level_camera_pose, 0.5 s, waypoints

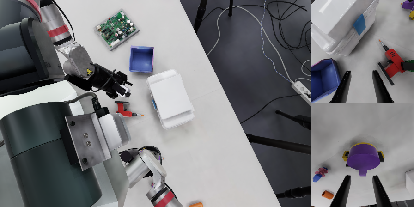R -5 861 -124, 20 98 -3, 14 0 99, 47. L -135 823 195, 59 79 -14, -51 23 -83, 47. Camera 918, 0 99 15, 100 0 0
R499715219520598497514500599047 L466706299559579486449523417047

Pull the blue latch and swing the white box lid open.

R499715219520598497514500599048 L485708283571570509502511401048
